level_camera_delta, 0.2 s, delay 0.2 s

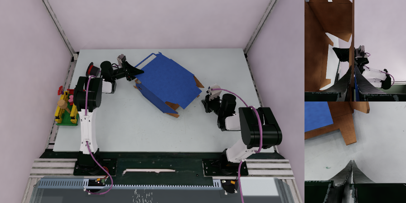R 257 907 514, -42 37 83, 89 1 45, 0. L -81 819 653, 93 -2 36, -2 -100 1, 3. Camera 941, -2 87 49, 100 3 0

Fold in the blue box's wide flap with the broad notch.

R481465484522473514500 L503507494501503503497
